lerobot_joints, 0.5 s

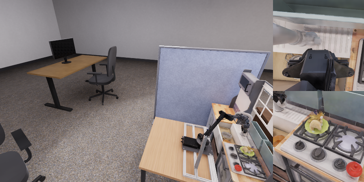R joints 38 33 -15 -10 58 36, 368 263 76, 29 3 -96, 10 -99 0, 26. Camera -249 -997 997, -31 84 -46, 94 34 0
{"j1.pos": 37.7, "j2.pos": 32.7, "j3.pos": -14.7, "j4.pos": -9.9, "j5.pos": 58.0, "j6.pos": 36.5, "grip.pos": 47}

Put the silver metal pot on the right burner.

{"j1.pos": 41.7, "j2.pos": 32.0, "j3.pos": -4.3, "j4.pos": -5.5, "j5.pos": 54.3, "j6.pos": 36.2, "grip.pos": 50}
